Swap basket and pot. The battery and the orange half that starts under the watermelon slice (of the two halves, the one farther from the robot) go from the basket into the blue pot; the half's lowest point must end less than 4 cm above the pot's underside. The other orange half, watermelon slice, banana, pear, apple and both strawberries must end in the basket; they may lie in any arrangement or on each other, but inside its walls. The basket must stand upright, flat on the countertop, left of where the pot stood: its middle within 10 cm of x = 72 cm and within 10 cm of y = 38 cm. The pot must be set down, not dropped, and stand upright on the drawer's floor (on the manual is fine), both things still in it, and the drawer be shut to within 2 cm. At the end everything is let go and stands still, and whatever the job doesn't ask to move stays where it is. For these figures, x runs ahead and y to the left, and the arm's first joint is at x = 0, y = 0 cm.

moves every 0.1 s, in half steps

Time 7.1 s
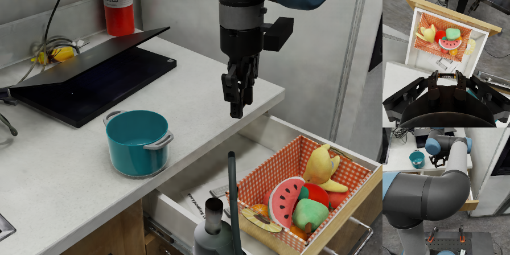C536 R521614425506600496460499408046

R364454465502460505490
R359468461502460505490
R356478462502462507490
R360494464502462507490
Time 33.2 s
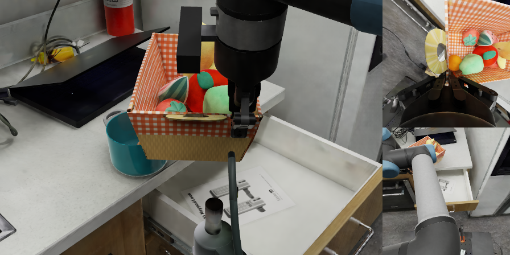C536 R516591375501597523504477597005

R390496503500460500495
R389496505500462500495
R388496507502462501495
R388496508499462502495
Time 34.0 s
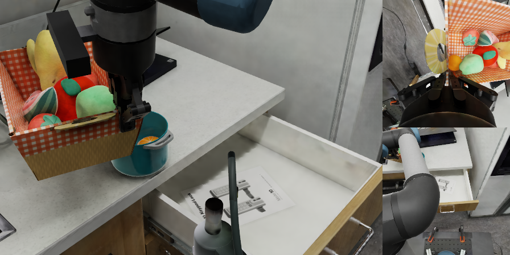C536 R474592379490597520455477587005

R422534519500464500495
R447556520499466502495
R481574523499470502495
R495582524499474502495
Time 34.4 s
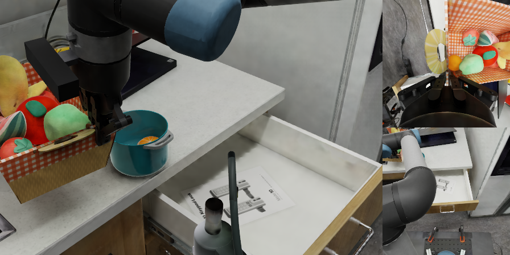C536 R466601383486597518440477577005

R505572521500480500495
R504562517500482500495
R501532509500490500495
R499514504
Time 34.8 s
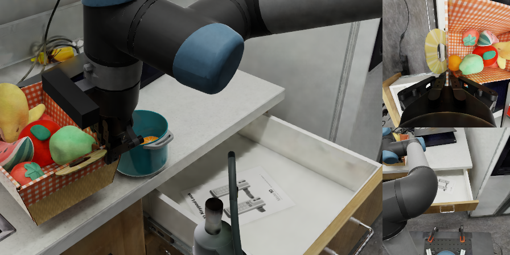C536 R467612386484597516432478570005

hold
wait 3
R497512501
R499528502
R500536500
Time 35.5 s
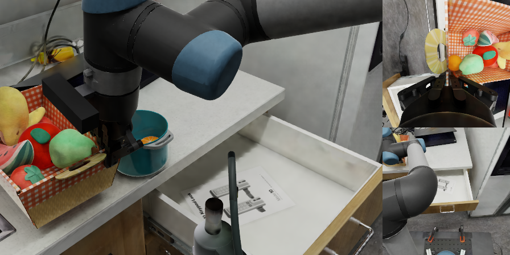C536 R467615386484597516432477570005

R500536500
R500530500
R501526498
R501516498
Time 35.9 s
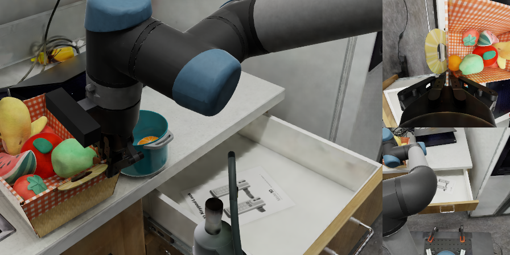C536 R467620386484597516432477570005

R501508498
R503504499500500500523
R503504499500500500523
R501504498500500500523
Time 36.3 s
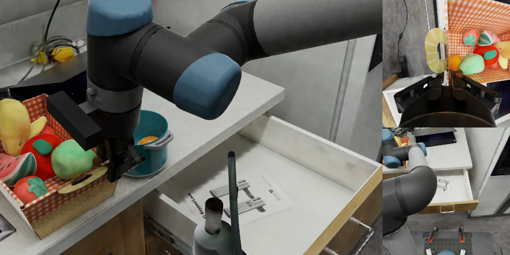C536 R467621386484597516432477570022

R501500498500500500511
hold
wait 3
R504476495
R507454492
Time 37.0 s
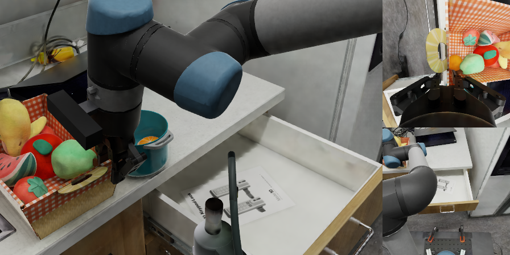C536 R467620386484597516432477570028

R511428487498508499500
R512420485497516501500
R514422492494538500500
R513432499489552500500
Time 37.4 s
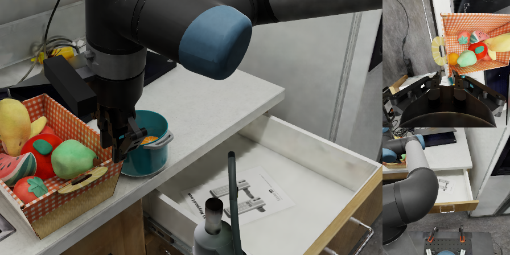C536 R470606384487598515443480580028

R517452528487562499500
R520468553487560499500
R523486580487560499500
R523498586485560499500
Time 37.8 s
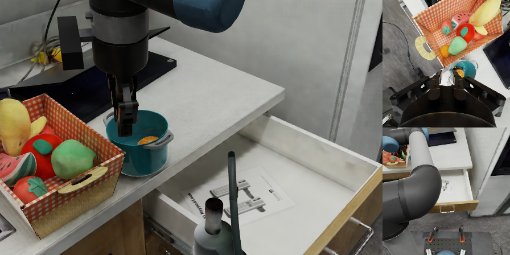C536 R474601393493599511478488597028

R525506591485562499500
R526508589486562497500
R524508588488562498500
R524508588488560498500
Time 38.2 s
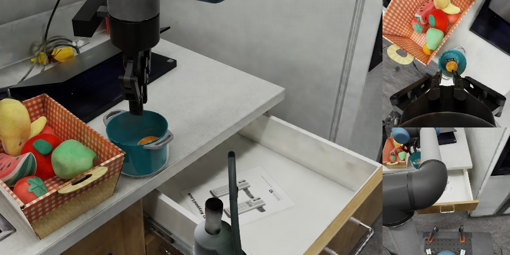C536 R478602409497600505517496599028

R524508588487560499500
R525508587485560499500
R519508569487548499500
R513506554492538499500
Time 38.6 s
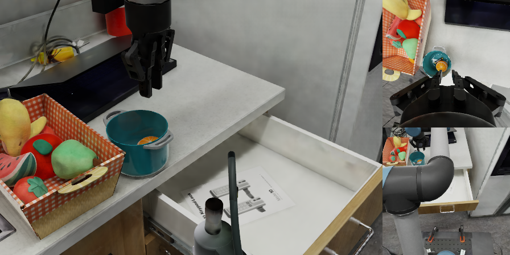C536 R482603423498600498549503587028

R508504529496518499500
R505504515498508499500
R501504503
R500504504
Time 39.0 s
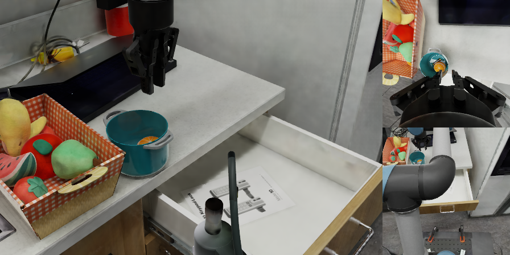C536 R482603425498600497554504584028

R500502504
R501502503
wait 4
R499522502
R499544502
R498566499
R499572497
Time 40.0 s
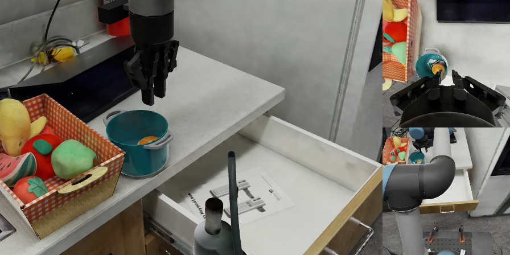C536 R482611426498600497554504584028

R499564497
R500552496
R500538496
R500536496
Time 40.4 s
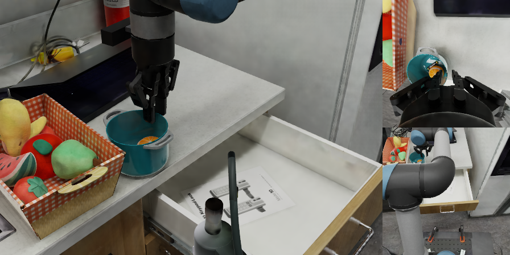C536 R482620426498600497554504584028

R499522497
R499512497
R500504496500500500472
R498504495500500500472
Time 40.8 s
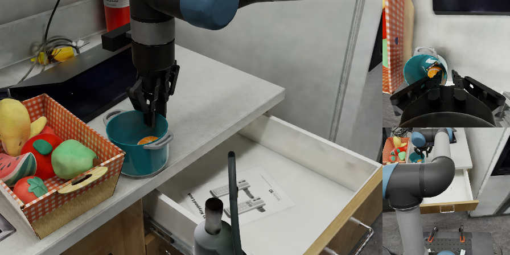C536 R482622426498600497554504584019

R500504496500500500473
R499500497500500500488
R498500499500500500494
R498500499500500500494
